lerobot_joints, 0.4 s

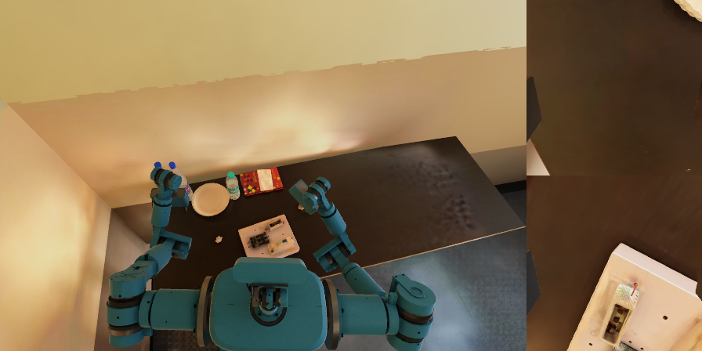R joints 144 -108 58 87 22 -122 -85, 497 -133 162, 21 21 -96, -67 -69 -29, 72. L joints -124 -89 105 -111 -15 142 -25, 464 423 145, 0 0 -100, 2 -100 0, 72. Camera -113 15 1344, 54 1 -84, 3 -100 0
{"right_j1.pos": 144.4, "right_j2.pos": -108.0, "right_j3.pos": 57.8, "right_j4.pos": 86.6, "right_j5.pos": 22.3, "right_j6.pos": -121.8, "right_j7.pos": -85.2, "right_grip.pos": 100, "left_j1.pos": -124.1, "left_j2.pos": -88.8, "left_j3.pos": 104.8, "left_j4.pos": -110.6, "left_j5.pos": -15.2, "left_j6.pos": 142.5, "left_j7.pos": -25.2, "left_grip.pos": 100}

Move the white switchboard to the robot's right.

{"right_j1.pos": 147.3, "right_j2.pos": -108.7, "right_j3.pos": 47.7, "right_j4.pos": 77.6, "right_j5.pos": 36.6, "right_j6.pos": -116.5, "right_j7.pos": -65.6, "right_grip.pos": 100, "left_j1.pos": -124.1, "left_j2.pos": -88.8, "left_j3.pos": 104.8, "left_j4.pos": -110.6, "left_j5.pos": -15.2, "left_j6.pos": 142.5, "left_j7.pos": -25.2, "left_grip.pos": 100}
